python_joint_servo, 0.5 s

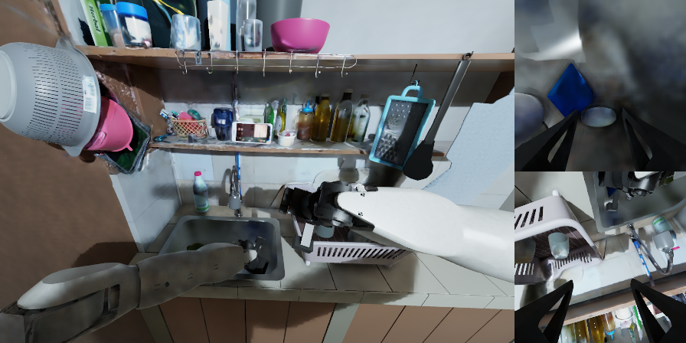R joints -82 -48 79 126 49 -3 82, 567 -66 418, 76 6 -64, 14 95 26, 89. L joints 63 34 -92 -82 99 38 -32, 663 62 24, 39 -18 -90, -44 -90 0, 69. Torso joints -380. Base. Camera 145 59 742, 90 0 -44, 1 -100 1
right.servo_j([-1.430, -0.833, 1.375, 2.198, 0.857, -0.056, 1.429])
right.gripper.move(0.089)
left.servo_j([1.103, 0.601, -1.613, -1.436, 1.735, 0.670, -0.556])
left.gripper.move(0.069)
torso.move(-0.380)
base.move(0.000, 0.000, 0.000)

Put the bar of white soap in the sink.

right.gripper.move(0.090)
left.servo_j([1.125, 0.656, -1.588, -1.552, 1.802, 0.716, -0.646])
left.gripper.move(0.070)
base.move(0.000, 0.000, 0.001)
